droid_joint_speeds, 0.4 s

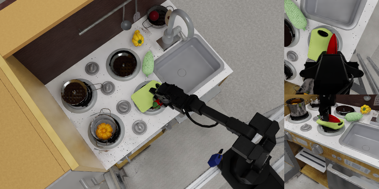R joints 13 18 17 3 47 85, 344 85 78, 16 5 -99, -95 -27 -16, 26. Camera 198 284 1070, 19 -16 -97, -62 -79 1

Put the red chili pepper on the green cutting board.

[0.03, 0.25, -0.43, -0.01, 0.17, 0.04, 1.00]
